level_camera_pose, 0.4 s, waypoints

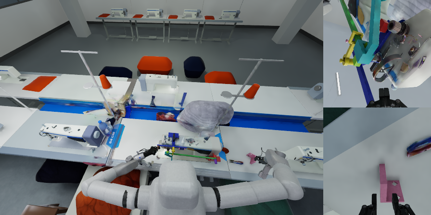R 813 1094 310, 15 97 21, -81 0 58, 26. L -29 1003 391, 91 -19 38, -24 51 83, 0. Camera 1210, 0 77 64, 100 1 0
R703774327515597521419500558026 L493751348591481538476551583000

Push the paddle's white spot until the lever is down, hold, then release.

R703774327515597520419500558026 L490765338583514553465588533000
